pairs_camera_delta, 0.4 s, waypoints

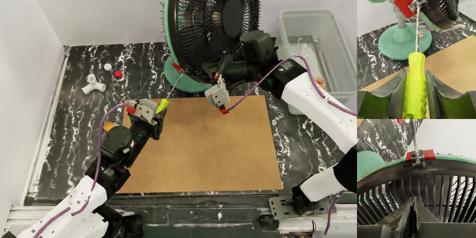R 77 -150 824, -83 1 56, -45 -61 -66, 0. L -54 -28 815, 47 -78 42, 88 43 -19, 23. Camera 942, -5 -50 -86

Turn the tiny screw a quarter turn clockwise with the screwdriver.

R: position x=+0 y=+0 z=+0 | L: position x=+0 y=-2 z=-5 rotation rx=+7.2 ry=-9.9 rz=+2.0 grip=-23
